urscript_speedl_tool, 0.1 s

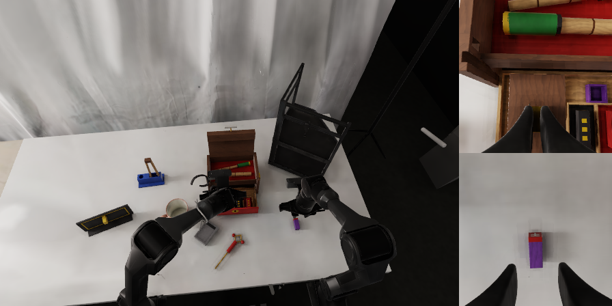R 241 977 399, 0 100 0, 100 0 7, 36. L -37 967 477, -3 86 51, 100 0 6, 9. Camera 1057, -1 82 57, 100 1 0

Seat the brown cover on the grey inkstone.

speedl(in_tool([0.000, 0.000, 0.000, 0.00, 0.00, 0.00]), a=5) # right
rq_move(161) # right
speedl(in_tool([-0.109, -0.070, -0.067, -0.17, -0.11, 0.49]), a=5) # left
rq_move(255) # left
